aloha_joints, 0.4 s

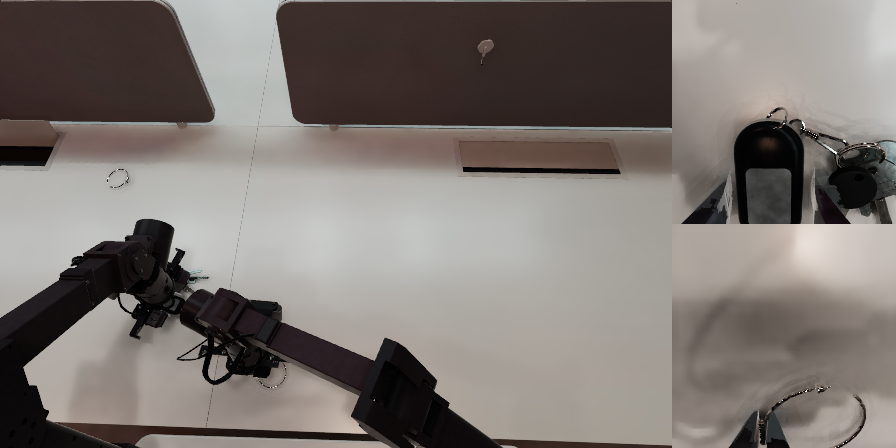R joints 65 143 126 -75 -7 70, 176 136 14, -18 2 -98, -8 -100 0, 5. L joints 0 98 58 -44 -10 -72, 299 325 18, 5 17 -98, 95 -30 -1, 45. Camera 76 -29 770, 48 3 -88, 3 -100 -2
[0.000, 1.708, 1.005, -0.774, -0.180, -1.261, 0.51, 1.136, 2.492, 2.196, -1.310, -0.126, 1.213, 0.05]

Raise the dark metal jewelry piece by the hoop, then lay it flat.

[0.004, 1.726, 1.000, -0.753, -0.177, -1.252, 0.50, 1.137, 2.502, 2.206, -1.320, -0.123, 1.213, 0.00]
